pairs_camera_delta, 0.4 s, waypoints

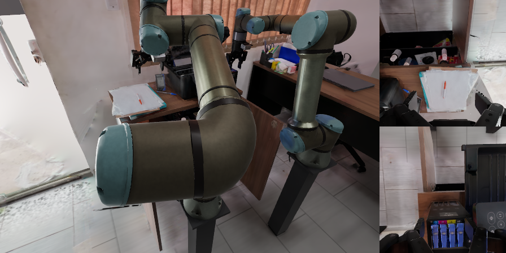R 280 -365 1278, -2 78 62, -89 27 -37, 65. L -158 -227 825, -21 44 87, -91 24 -34, 88. Camera 944, 0 -81 -59

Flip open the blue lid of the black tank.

R: position x=-3 y=+6 z=+5 rotation rx=+0.1 ry=+0.0 rz=+0.2 grip=+1
